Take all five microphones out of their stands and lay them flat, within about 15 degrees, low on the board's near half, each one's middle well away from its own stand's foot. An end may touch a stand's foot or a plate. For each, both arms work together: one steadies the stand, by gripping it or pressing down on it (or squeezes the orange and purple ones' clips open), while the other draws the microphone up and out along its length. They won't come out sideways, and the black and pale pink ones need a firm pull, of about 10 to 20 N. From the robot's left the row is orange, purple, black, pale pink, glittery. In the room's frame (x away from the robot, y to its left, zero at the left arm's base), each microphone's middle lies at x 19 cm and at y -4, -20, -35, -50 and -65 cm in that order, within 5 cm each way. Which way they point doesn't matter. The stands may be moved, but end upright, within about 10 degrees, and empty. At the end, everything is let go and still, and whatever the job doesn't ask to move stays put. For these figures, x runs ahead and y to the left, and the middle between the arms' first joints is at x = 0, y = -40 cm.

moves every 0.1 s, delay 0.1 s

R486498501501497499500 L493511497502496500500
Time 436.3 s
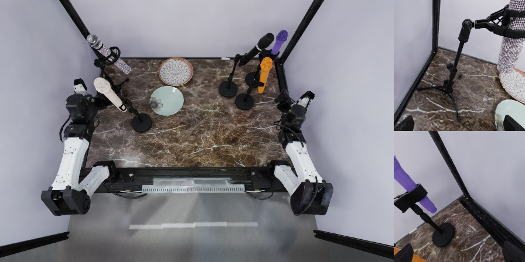C569 R612701375533520592582543461093 L389695374493539592596477518094

R473495502502494497500 L486522493503491501500
R450491503503488495500 L482540485507484501500
R439487502505487493500 L479544480513477502500
R431481500506486491500 L487539477518473502500
R430478499508487491500 L494530477521471501500
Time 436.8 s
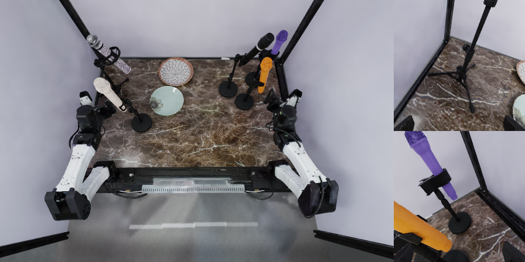C569 R591700376514518597590540480093 L386717366480541589593481530094

R430477497508487490500 L501512479523471499500
R431472497509488491500 L503503478524470498500
R431466493511488492500 L510493474525473497500
R430458492513488494500 L516491470525476497500
R430454487513488495500 L528490464523485498500
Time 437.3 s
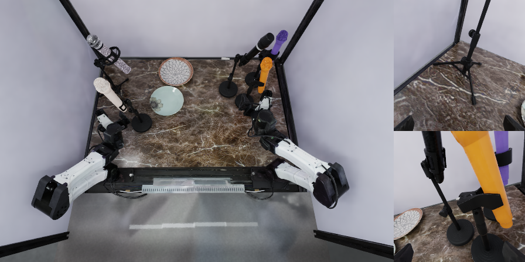C569 R559699372489515598596527506093 L398726358465523591589479540094

R430455483512488495500 L537488462522493498500
R432457477512488495500 L540493469515501500500
R433458474511488496500 L539500478508506503500
R434461471510488495500 L528511497500503509500
R434461469509487496500 L526517511496502513500
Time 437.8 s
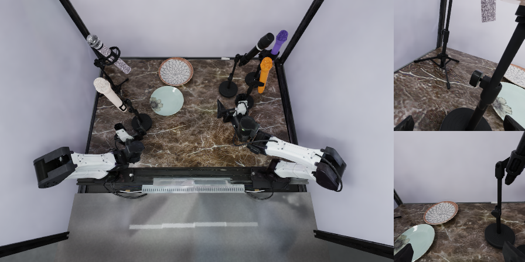C569 R529691361466508594593517532093 L418728348475510596595482526094

R433461467509487496500 L518518529493499514500
R433463466509487496500 L514515541492499513500
R433466465509487496500 L507507542495500507500
R433467464509487496500 L506504538497503504500
R433467462509487496500 L505500528500505501500
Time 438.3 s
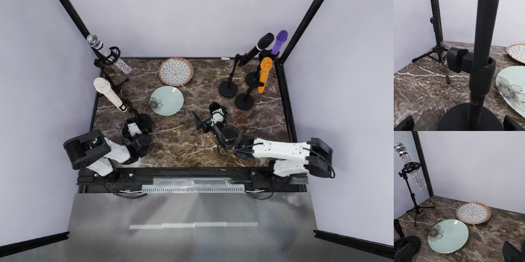C569 R501683346446505584584506554093 L419738359469517594595503531094

R432467461509486497500 L505497523501504500500
R436469463509487497500 L507494516502504499500
R440472465508487497500 L507493511502503499500
R450476470507489497500 L506493508502502499500
R457479473506490497500 L504495506
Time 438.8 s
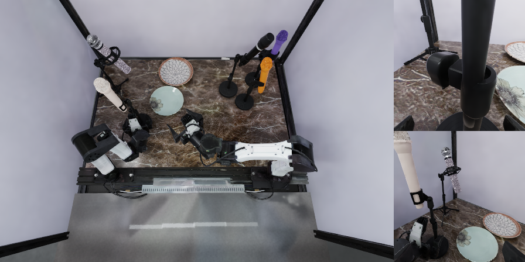C569 R476676332432501573573497568093 L420738363473517595596503527094

R473484482504493498500 L503496506
R485487489503496499500 L502497505
R494490495502498500500 L502497505
R496489497 L501499502
R496488497
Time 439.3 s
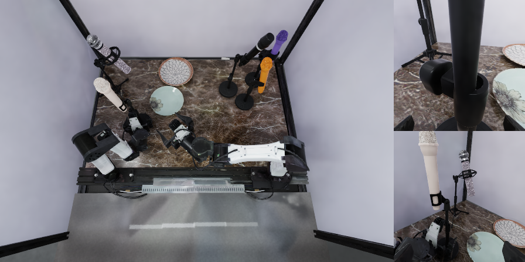C569 R470675328428501570569493572093 L421737365473516595596502527094

R497488497
R497489497
R498493497
R498498498
hold
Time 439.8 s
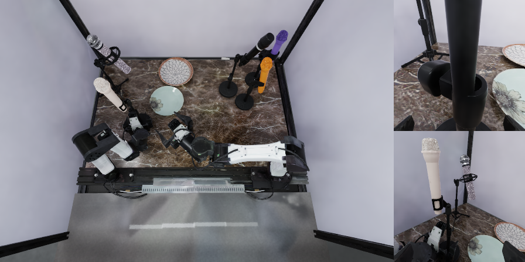C569 R470672328428500569569493572093 L421737365473516595596502527094

hold
hold
hold
hold
hold
L500500500500500500460
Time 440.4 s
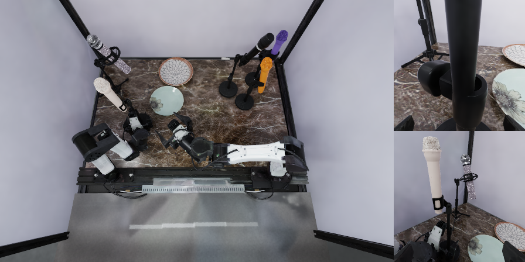C569 R469673328428500569569493572093 L421737365473516595596502527094

L500500500500500500460
L500500500500500500460
L500500500500500500460
L500500500500500500460
L500500500500500500466
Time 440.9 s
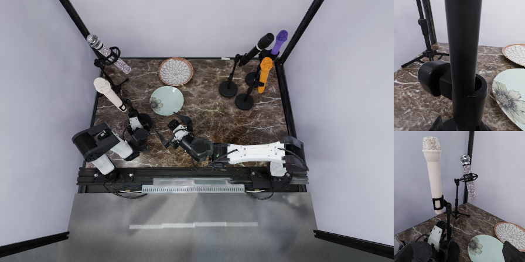C569 R469673328428500569569493572093 L421737365473516595596502527017

L499500500500499500484
L499500500500499500484
L499500500500499500484
L499482501504498496490
L500463503509496491490
L502446503509497490490
L504430503511497488490
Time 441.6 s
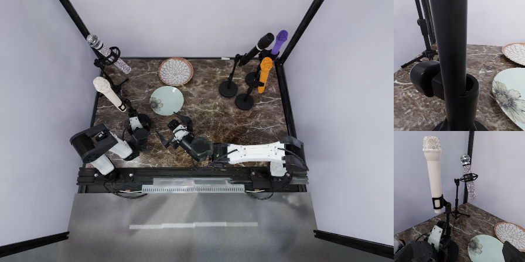C569 R469673328428500569569493572093 L421735365473517595596504527016

L521430496511504488490
L536440489509511489490
L557461479506520493490
L570472475504525495490
L577478477505527493490
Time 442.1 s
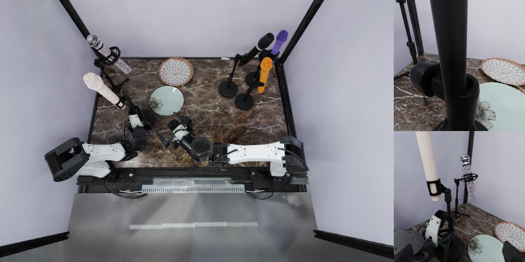C569 R469673328428500569569493572093 L434721360490513599599498510016

L582480481506528491490
R492497508 L573489490507524489490
R483495516 L562494497507520487490
R470494528 L543493502508513484490
R462499538 L530488503509508481490
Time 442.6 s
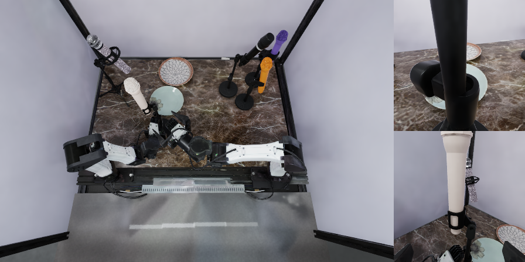C569 R465668329427497568568495573093 L457732354518519596598506480016

R463507543500500496500 L521485503508505483490
R466510540500500496500 L514485502507503486490
R473511531499499496500 L509491500504503491490
R477509524499498497500 L506503498502503497490
R483508519 L505502498501503498490
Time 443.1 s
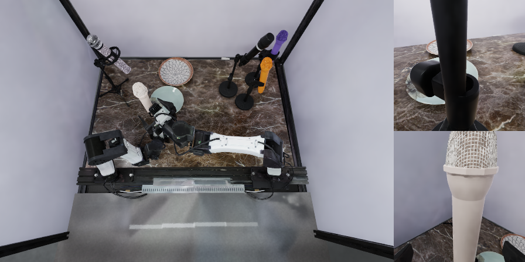C569 R451669342428498569569493572093 L460737354522517596597503477016

R488507518 L504501498501503499490
R493507514 L504500498
R497508511 L504500497
R499507508 L504500497
R500506508 L503500498
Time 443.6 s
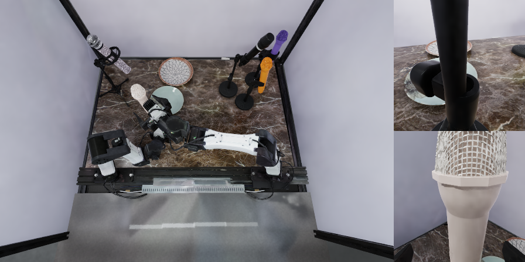C569 R448669344426499568568493573093 L460737355522516596597502477016

R500506508 L503500498
R501506508 L502500498
R501506508 L502500498
R501505506
R500503502
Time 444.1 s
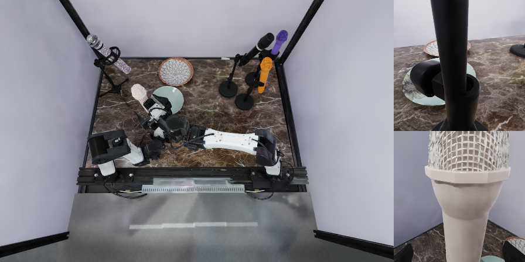C569 R448670346427500568568492573093 L461737354524516596597502476016

R499502499
R499501498
hold
hold
hold
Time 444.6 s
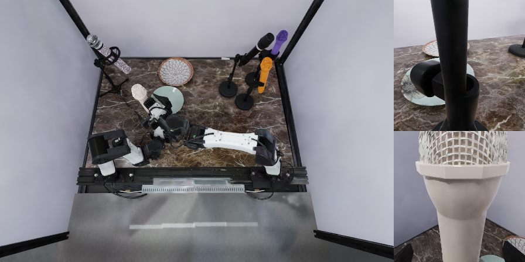C569 R448671347427500568568493573093 L461737354524516596597502475016

hold
R500500499500500500460
R500500500501500500460
R500500500501500500460
R500500500500500500460
R500500500500500500460
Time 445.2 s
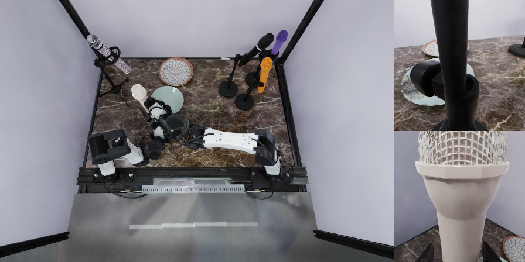C569 R448671347427500569568493573034 L461737354524516596597502475016

R500500500500500500467
R500500500501500500467
R500500500501500500467
R502488499501500502490 L499502500
R504475498502500504490 L499503499
R506457496502500508490 L499505499499500501490
R509439496503500511490 L499506499499500502490
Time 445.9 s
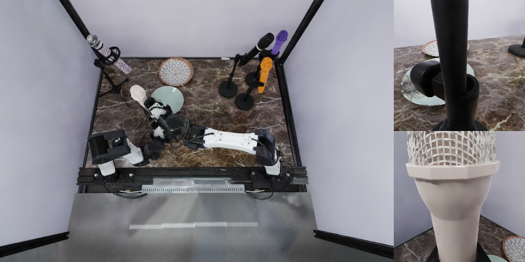C569 R448671347427501569568493573034 L461737354525516596597502475016

R512422496504500515490 L498507499
R516404495506500519490 L498509499498500503490
R520390494507500524490 L498511499497500504490
R524376492509500529490 L497514499497500506490
R527369492510500532490 L497517498496501507490
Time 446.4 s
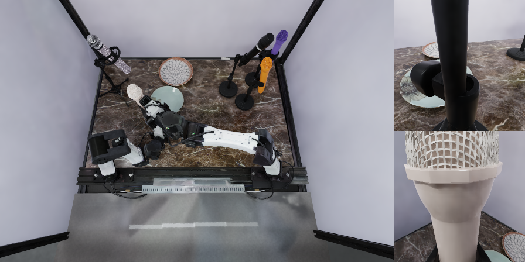C569 R446670347427509568567490574034 L462736354525514596597499475016

R530361491511501535490 L497519498496501508490
R531367491511501535490 L497520497496501509490
R532374491511501535490 L497520497495501509490
R532384491510501534490 L497519497496501509490
R528421491507500524490 L498514499496501506490
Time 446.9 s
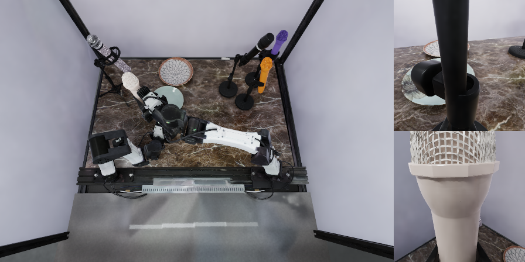C569 R448646347427491568568499573034 L461737354524516596597502475016

R521451492504500514490 L498513499496501505490
R515466494503500509490 L498513498496501505490
R514472494502500506490 L499512498497501504490
R512476495502500505490 L499512498497501505490
R510482495501500504490 L499512498497501505490
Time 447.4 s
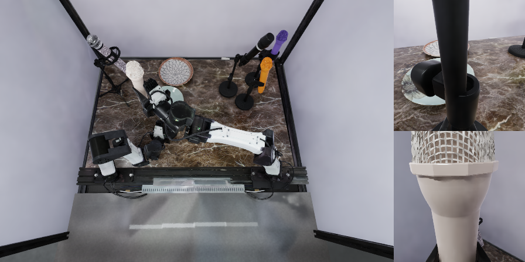C569 R452637345429481568568504573034 L461737354524516596597501475016

R505490497 L499512498497501505490
L499512498497501504490
R496507502 L499512498497501504490
R495510502499500497490 L499512498497501504490
R495510502500500497490 L499512498497501505490
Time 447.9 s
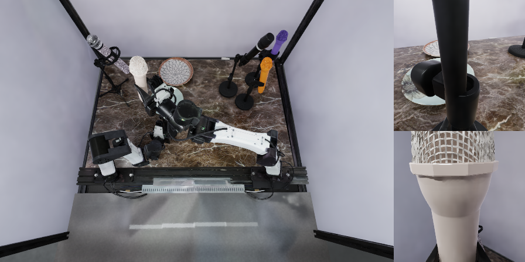C569 R454631344429477567568506573034 L461737354524516596597501475016

R495510502500500497490 L499512498497501505490
R495510502 L499512499497501505490
R495510502 L499512499497501504490
R495510502 L499512499497501504490
R495509502 L499512498497501504490
R495509502 L499512498497501504490
R496509502 L499512498497501505490
R496508502 L499512498497501505490
R497507502 L499512498497501505490
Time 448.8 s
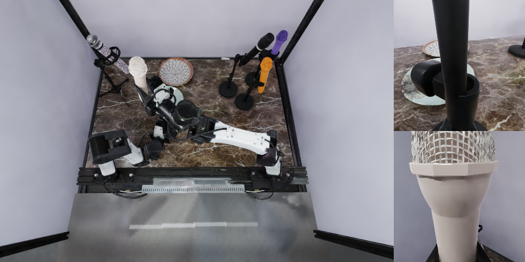C569 R454632344429478567568506573034 L461737354524516596597501475016

R498505502 L499512498497501504490
R499504502 L499512498497501504490
R500502501 L499512498497501504490
L499512498497501505490
L499512499497501505490
R506508500495501498490 L499505500499500502490
R513515499491502495490 L500499501500499500490
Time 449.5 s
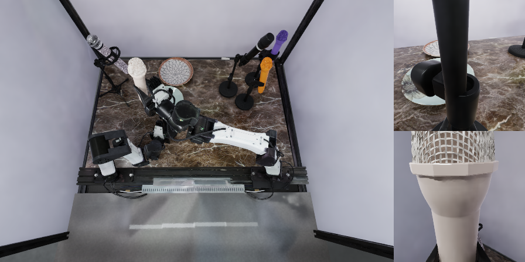C569 R453633344429479567568505573034 L461737354524516596597501475016

R525528499483504491490
R540530498477506491490
R554529496473508492490
R561530495471509494490
R561541494469510493490 L502473503503498492490
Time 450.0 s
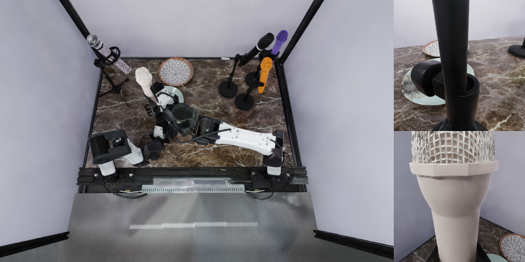C569 R462651345431508572573508568034 L461737354524516596597501475016

R557556496468511491490 L505444505507497483490
R553569498467513489490 L503422509508495481490
R552575499467514487490 L501401512509493478490
R553576498468515487490 L496391527511487476490
R555572499468515488490 L488392541511481476490
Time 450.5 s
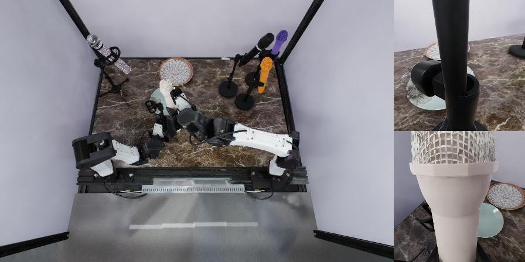C569 R478676343445546570582516555034 L462725355524516596597502475016

R555568496469515490490 L477411560510475480490
R554563494469515491490 L469429571509473484490
R551562492469516491490 L466440577510474485490
R549562490469516490490 L469444580511476485490
R548564489470516489490 L472445580513478484490
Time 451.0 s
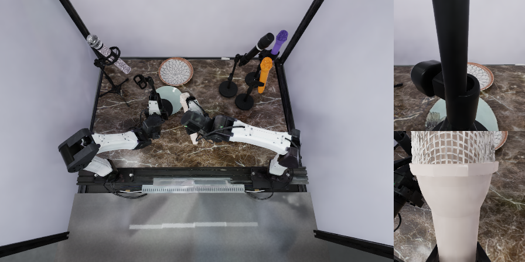C569 R495703342466576555593516534034 L452711380496515599600500504016

R547568488470516488490 L474443579516481484490
R546572487470516487490 L474439578518482484490
R544574487470516486490 L472438578519483484490
R541576486471516486490 L470437578520483485490
R538576485473515486490 L469437577520483486490
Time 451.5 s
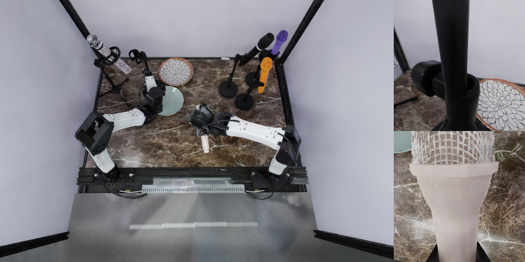C569 R511729340488595530599508514034 L441710410473516595596501527016

R531567486478512489490 L466440576521484487490
R524558488483510492490 L464443574521485488490
R514544492490507497490 L460448570521487489490
R507534495495506499490 L456452567522489490490
R503526497497504500490 L454458561523494492490
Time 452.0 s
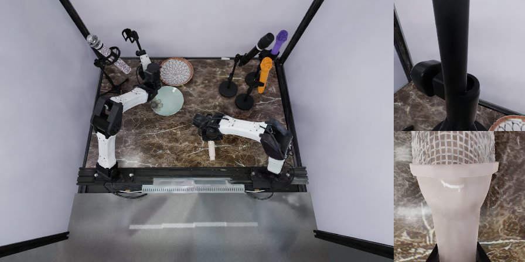C569 R520751336502599511600498504034 L428712438457515589590499544016

R502521499499504500490 L452462557524498493490
R503514500499504500490 L458465546525501493490
R505508499499504499490 L465461540527502493490
R505504499499504499490 L479453529530503493490
R506503499499503498490 L490443523532503492490
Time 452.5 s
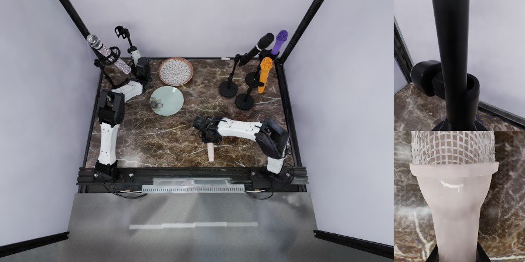C569 R519756336500599511600500504034 L410731453455521587589505545016

R507503498498503498490 L499450516528503493490
R508503498498503497490 L501460514522502494490
R508503498498503497490 L501481510514501497490
R508502498498503497490 L500508506505501499490
R507502497499502497490 L499507505505500500490
